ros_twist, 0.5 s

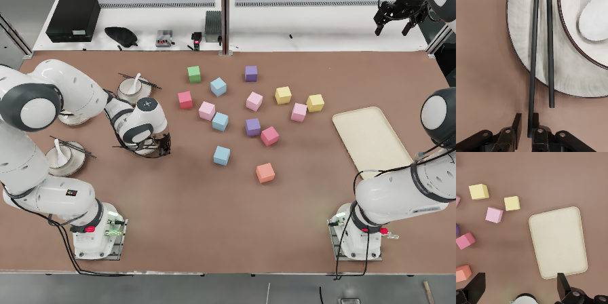R 506 -550 520, -8 0 -100, 3 -100 0, 86. L 321 274 30, 0 -1 -100, 100 0 0, 14. Camera -242 -7 1119, 45 0 -89, 0 -100 0

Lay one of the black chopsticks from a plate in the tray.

right_twist: {linear: {x: 0.000, y: 0.000, z: 0.000}, angular: {x: 0.00, y: 0.00, z: 0.00}}
right_gripper: {position: 0.086}
left_twist: {linear: {x: 0.000, y: 0.001, z: 0.000}, angular: {x: 0.00, y: 0.00, z: -0.01}}
left_gripper: {position: 0.014}
